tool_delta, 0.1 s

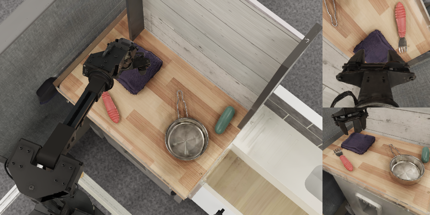R -72 942 336, 5 99 14, -99 7 -15, 44. Camera 1037, 0 97 26, 100 0 0

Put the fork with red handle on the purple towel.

R532542516492510478499
